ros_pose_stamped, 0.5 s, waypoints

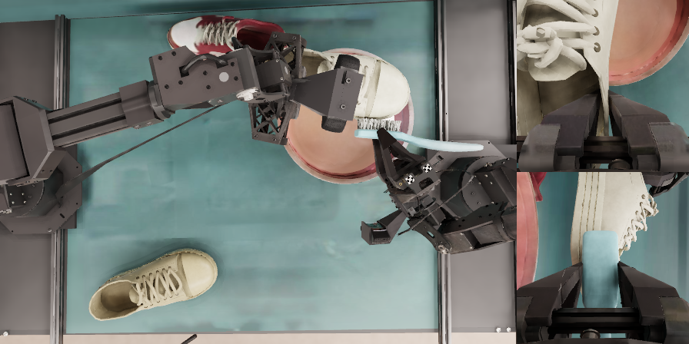R 83 -214 214, 81 58 5, -9 4 99, 31. L 147 -67 238, 9 -35 -93, -97 18 -16, 3. Camera 4 -9 854, 3 0 -100, 0 -100 0
right_pose: {position: {x: 0.0835, y: -0.2142, z: 0.2139}, orientation: {x: 0.286, y: 0.627, z: 0.629, w: 0.359}}
right_gripper: {position: 0.0309}
left_pose: {position: {x: 0.1473, y: -0.0672, z: 0.2381}, orientation: {x: 0.616, y: -0.766, z: 0.168, w: 0.078}}
left_gripper: {position: 0.0031}

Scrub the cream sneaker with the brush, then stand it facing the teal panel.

right_pose: {position: {x: 0.0967, y: -0.1513, z: 0.2139}, orientation: {x: 0.366, y: 0.573, z: 0.596, w: 0.428}}
right_gripper: {position: 0.0000}
left_pose: {position: {x: 0.1445, y: -0.0673, z: 0.2376}, orientation: {x: 0.613, y: -0.768, z: 0.167, w: 0.080}}
left_gripper: {position: 0.0000}
